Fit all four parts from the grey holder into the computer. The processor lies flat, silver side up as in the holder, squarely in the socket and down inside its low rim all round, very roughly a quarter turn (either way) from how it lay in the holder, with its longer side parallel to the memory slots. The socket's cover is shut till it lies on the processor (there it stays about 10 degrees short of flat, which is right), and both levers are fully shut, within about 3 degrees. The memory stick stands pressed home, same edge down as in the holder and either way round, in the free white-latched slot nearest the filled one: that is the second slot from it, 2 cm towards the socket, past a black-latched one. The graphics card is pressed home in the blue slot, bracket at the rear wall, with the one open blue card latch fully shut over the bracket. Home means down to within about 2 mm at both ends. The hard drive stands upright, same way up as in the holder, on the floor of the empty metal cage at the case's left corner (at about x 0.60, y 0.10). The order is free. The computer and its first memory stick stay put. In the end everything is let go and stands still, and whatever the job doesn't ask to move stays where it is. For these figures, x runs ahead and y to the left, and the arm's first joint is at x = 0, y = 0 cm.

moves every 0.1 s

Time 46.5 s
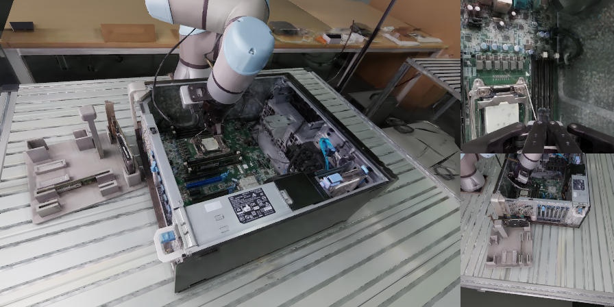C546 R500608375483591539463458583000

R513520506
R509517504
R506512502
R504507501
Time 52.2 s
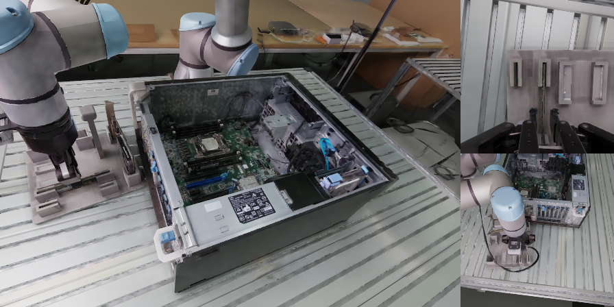C546 R436615324500600500446500584020

R500513500500500500492
R500507500500500500492
R500504500
R500502500500500500485
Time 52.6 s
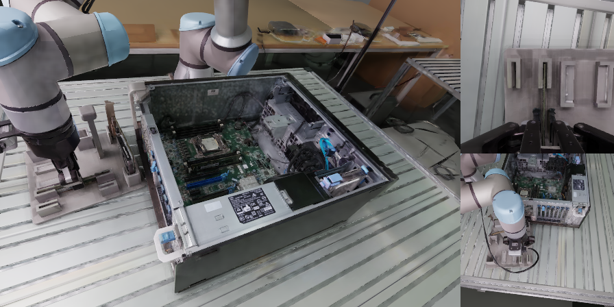C546 R436618324500600500446500584012

R500500499500500500488
R500499499500500500488
R501499500500500500488
hold
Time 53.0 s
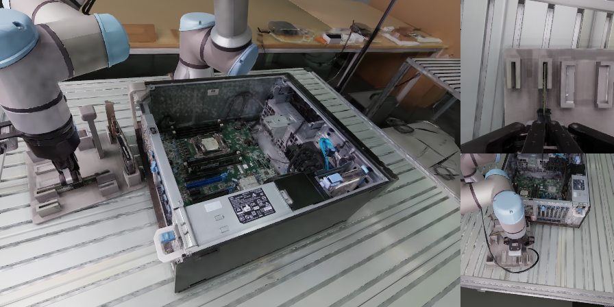C546 R436618324500600500446500584002

R500498500
R500494500
R500489500
R500479499
R500471499
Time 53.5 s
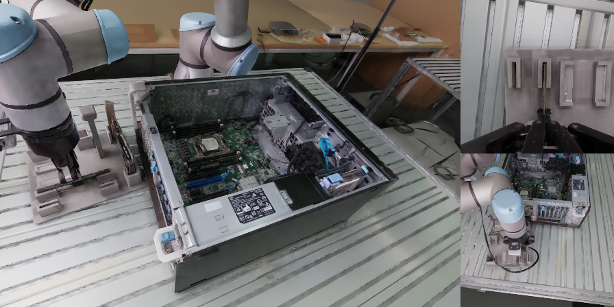C546 R437616324500600501446500584002

R500463499
R500456499
R500459499
R500464499
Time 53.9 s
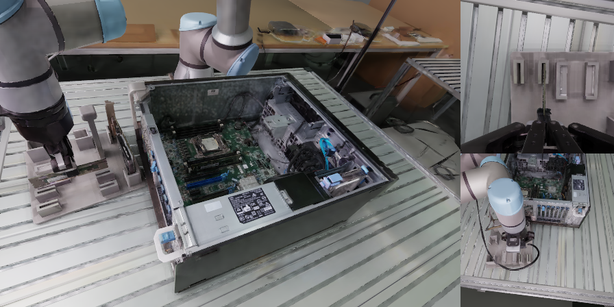C546 R437607324500600501446500584002

R499475500
R499484500
R499491500
R499495500
